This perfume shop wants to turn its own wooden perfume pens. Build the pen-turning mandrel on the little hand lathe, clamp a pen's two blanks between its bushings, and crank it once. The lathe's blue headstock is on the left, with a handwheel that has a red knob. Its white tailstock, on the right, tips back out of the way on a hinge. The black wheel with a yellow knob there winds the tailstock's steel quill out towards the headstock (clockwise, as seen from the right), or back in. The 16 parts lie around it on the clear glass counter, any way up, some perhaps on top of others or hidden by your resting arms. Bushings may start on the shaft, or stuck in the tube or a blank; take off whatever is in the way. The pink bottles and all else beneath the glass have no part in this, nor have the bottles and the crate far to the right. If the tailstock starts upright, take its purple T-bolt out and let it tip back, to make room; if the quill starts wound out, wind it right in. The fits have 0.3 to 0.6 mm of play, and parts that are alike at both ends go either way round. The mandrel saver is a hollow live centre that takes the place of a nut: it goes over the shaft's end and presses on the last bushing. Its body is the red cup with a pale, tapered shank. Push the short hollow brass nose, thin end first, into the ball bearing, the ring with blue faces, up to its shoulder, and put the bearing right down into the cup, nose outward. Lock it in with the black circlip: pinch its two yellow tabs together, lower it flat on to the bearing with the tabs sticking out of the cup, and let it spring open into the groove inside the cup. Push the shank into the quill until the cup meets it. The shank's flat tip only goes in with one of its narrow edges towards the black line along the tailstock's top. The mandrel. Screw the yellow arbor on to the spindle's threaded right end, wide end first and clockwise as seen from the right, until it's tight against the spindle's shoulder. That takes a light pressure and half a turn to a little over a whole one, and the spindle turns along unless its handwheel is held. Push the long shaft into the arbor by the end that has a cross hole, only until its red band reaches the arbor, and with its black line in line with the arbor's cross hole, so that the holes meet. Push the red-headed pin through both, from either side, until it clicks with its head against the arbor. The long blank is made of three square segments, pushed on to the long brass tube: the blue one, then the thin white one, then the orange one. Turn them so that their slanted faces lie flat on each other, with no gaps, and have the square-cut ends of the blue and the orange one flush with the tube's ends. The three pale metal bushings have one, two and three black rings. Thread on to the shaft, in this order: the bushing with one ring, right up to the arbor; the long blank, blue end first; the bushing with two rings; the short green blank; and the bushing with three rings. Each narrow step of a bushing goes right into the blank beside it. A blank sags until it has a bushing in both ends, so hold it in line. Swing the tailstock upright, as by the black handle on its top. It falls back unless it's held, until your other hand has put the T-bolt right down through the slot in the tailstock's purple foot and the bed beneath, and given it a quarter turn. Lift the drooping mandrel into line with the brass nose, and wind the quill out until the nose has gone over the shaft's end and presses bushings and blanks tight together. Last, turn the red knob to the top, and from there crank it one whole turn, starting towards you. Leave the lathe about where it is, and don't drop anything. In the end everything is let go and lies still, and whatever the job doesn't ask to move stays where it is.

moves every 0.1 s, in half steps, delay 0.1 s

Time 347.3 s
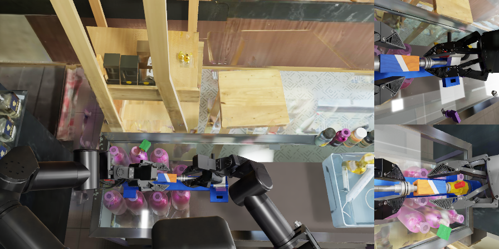C567 R502815328435576500501500600026e585762253 L486814328566574511497518402052e392702293

L500500500500500500460
L500500500500500500460
L500500500500500500460
L500500500500500500472
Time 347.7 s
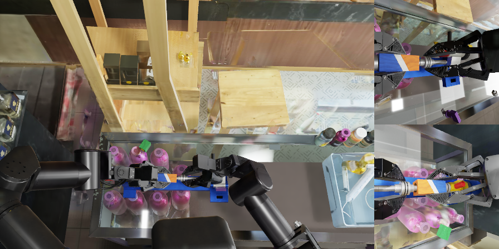C567 R502815328435576500501500600026e585762253 L486815328566574511497518402030e393703294

L500500500500500500472
L500500500500500500471
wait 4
L499498498501500497490
L499498498500498493490
L496500498499498491490
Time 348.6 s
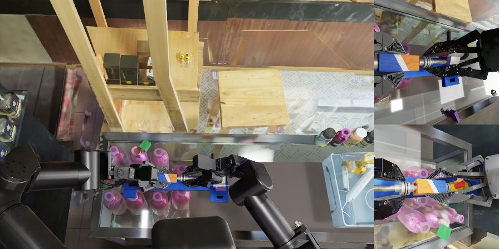C567 R502815328435576500501500600026e585762253 L486814328567573511497518402030e393703293

L495500496499498491490
L493500497
L495502496
L498502497
